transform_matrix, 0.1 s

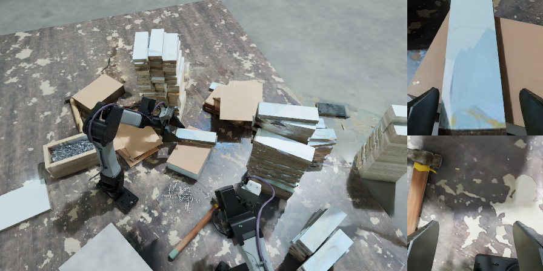R 153 -192 201, 63 8 -77, 14 -99 1, 69. L 370 242 103, 42 -89 -19, -90 -43 2, 77. Camera -178 -267 1103, 48 33 -81, 58 -82 1
right matrix: 0.765 0.142 0.628 0.153 0.115 -0.990 0.083 -0.192 0.633 0.009 -0.774 0.201; gripper: 0.069
left matrix: 0.101 -0.901 0.422 0.370 -0.160 -0.434 -0.887 0.242 0.982 0.022 -0.188 0.103; gripper: 0.077

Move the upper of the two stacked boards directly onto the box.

right matrix: 0.765 0.142 0.628 0.153 0.115 -0.990 0.083 -0.193 0.633 0.009 -0.774 0.201; gripper: 0.070
left matrix: 0.126 -0.896 0.426 0.368 -0.156 -0.441 -0.884 0.241 0.980 0.045 -0.195 0.097; gripper: 0.076
